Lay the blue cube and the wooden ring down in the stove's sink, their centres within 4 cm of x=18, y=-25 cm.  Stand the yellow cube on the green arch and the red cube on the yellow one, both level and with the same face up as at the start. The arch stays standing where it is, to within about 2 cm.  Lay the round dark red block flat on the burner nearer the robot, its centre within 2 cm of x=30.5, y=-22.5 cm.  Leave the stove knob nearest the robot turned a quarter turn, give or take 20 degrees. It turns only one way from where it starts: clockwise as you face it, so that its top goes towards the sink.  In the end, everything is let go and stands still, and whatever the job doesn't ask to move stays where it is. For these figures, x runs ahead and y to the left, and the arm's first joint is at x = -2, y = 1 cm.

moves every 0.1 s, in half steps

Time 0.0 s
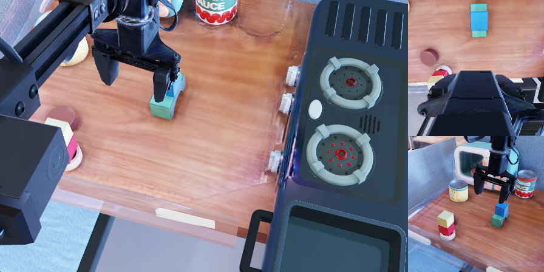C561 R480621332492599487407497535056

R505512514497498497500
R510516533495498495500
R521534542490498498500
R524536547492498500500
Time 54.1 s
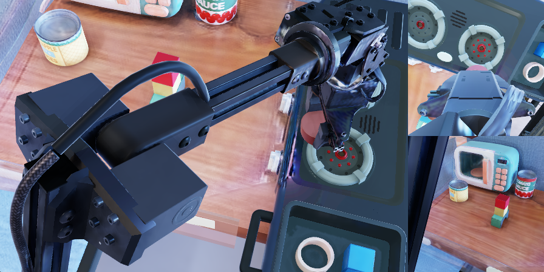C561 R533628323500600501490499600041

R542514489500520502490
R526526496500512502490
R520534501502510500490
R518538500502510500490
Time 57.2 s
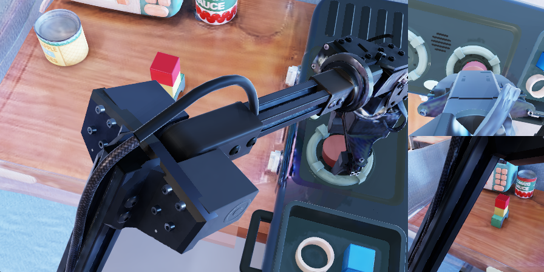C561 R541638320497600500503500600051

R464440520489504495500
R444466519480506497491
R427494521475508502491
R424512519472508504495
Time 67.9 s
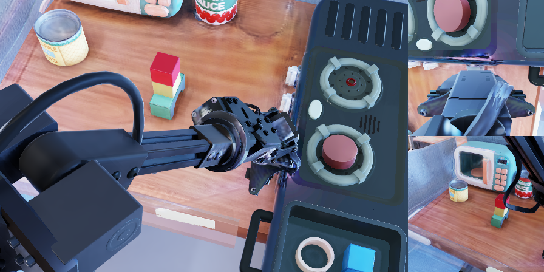C561 R519642321516593534528463589042

R460444513500496498515
R454454520500496498515
R442464527500492500508
R444466528500494498500
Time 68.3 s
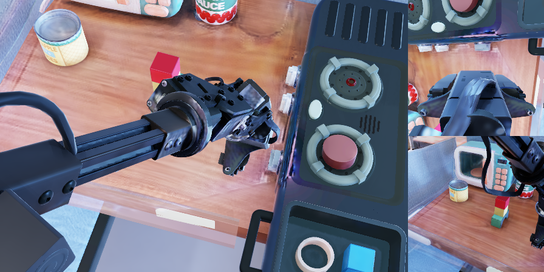C561 R511633324517593534529462588056

R456468529
R465470526503494497500
R481482518
R492492508
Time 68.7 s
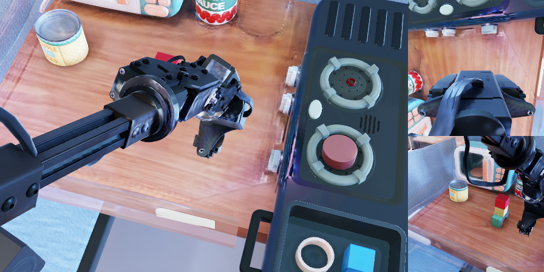C561 R505630327517592535527462588056

hold
hold
R497498503
hold
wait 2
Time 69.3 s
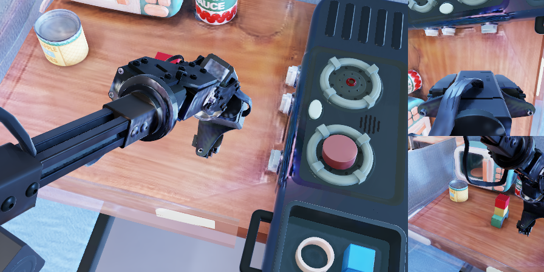C561 R505630327517592535527462589056

hold
hold
hold
hold
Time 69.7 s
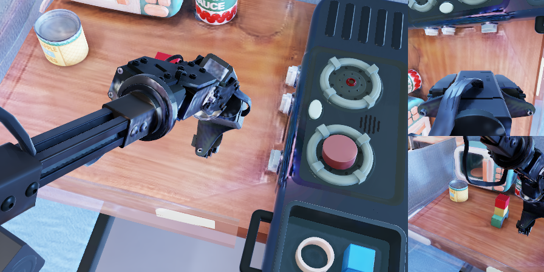C561 R505630327516592534527462589056

hold
hold
hold
hold
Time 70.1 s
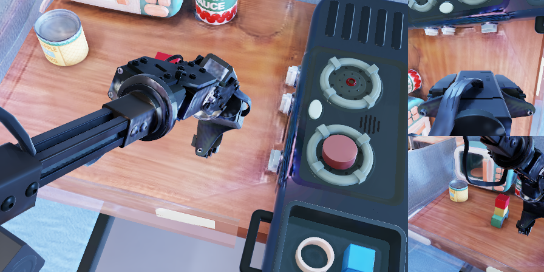C561 R505630327516592534527462589056

hold
hold
hold
hold
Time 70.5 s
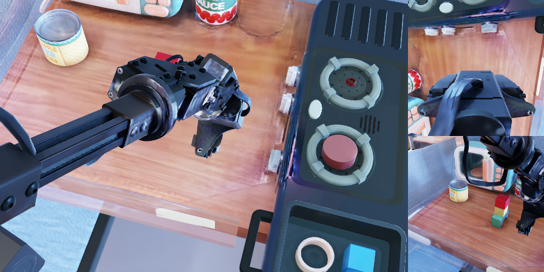C561 R505630327516592534527462589056

done
